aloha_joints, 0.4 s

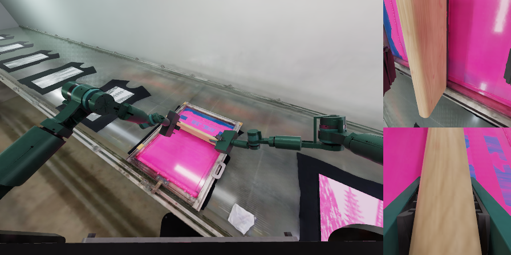R joints -42 63 3 -62 -10 7 61, 599 -147 93, 56 62 -55, 82 -53 22, 23. L joints -11 100 92 -65 -42 -2 -45, 663 106 151, 53 -19 -83, -71 43 -55, 80. Torso joints 30. Base. Camera 60 -3 833, 66 0 -75, -1 -100 0
[-0.185, 1.739, 1.613, -1.128, -0.739, -0.035, -0.781, 0.99, -0.731, 1.094, 0.061, -1.086, -0.167, 0.127, 1.067, 0.28, 0.030, 0.000, 0.000, 0.000]

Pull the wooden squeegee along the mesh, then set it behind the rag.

[-0.142, 1.749, 1.643, -1.064, -0.749, -0.064, -0.791, 1.00, -0.748, 1.090, 0.066, -1.129, -0.178, 0.158, 1.056, 0.21, 0.030, 0.000, 0.000, 0.000]
